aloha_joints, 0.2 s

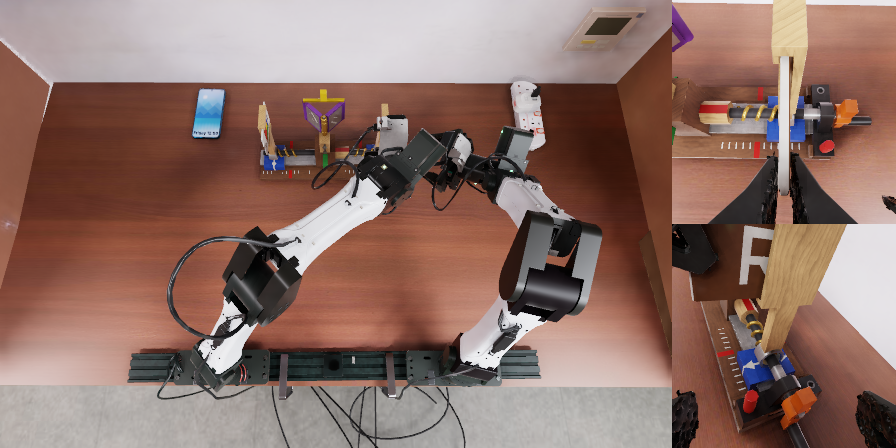R joints -13 113 67 -2 -64 -61, 458 -199 140, 49 81 -33, 87 -42 25, 79. L joints -48 127 113 -41 -32 -39, 439 -100 173, 71 0 -70, 2 -100 1, 4. Camera 38 5 903, 31 0 -95, 0 -100 0
[-0.845, 2.218, 1.964, -0.722, -0.557, -0.675, 0.04, -0.223, 1.980, 1.170, -0.039, -1.109, -1.064, 0.89]

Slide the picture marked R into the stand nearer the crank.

[-0.833, 2.239, 1.999, -0.727, -0.552, -0.655, 0.01, -0.223, 1.980, 1.170, -0.039, -1.109, -1.064, 0.88]
